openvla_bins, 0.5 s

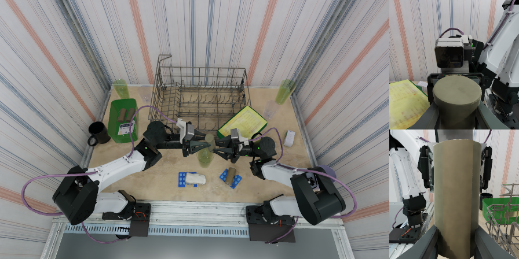R 71 66 776, -99 -7 -10, 0 -84 55, 29. L 47 41 738, 100 -1 -3, -1 83 -56, 29. Camera 952, 0 -54 -84

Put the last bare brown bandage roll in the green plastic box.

128 128 127 129 127 127 63 128 128 128 128 129 129 61
